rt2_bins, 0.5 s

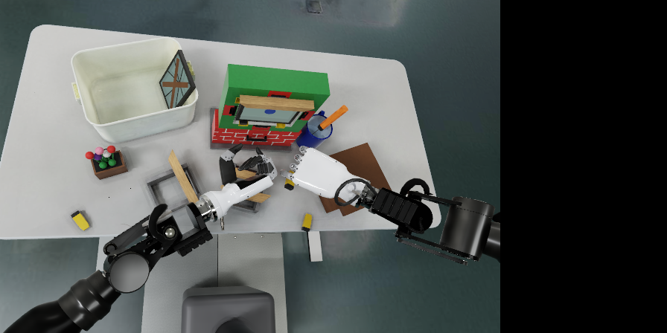R 386 -55 118, -4 32 -95, 25 92 30, 17, tips -63 125 174, -72 165 191, -67 123 143, -86 121 132, -107 126 124. L 440 52 146, 97 -5 -23, -8 -98 -15, 31, tips 31 112 191, 33 179 200, 40 128 150, 61 130 141, 82 136 135. Camera 195 170 748, 31 -19 -93, 0 -98 20

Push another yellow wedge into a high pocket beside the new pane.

0 120 150 172 173 137 121 255 128 128 128 128 128 128 128 128 128 128 128 128 128 128 128 107 125 144 149 98 97 152 128 128 128 128 128 128 128 128 128 128 128 128 128 128 128
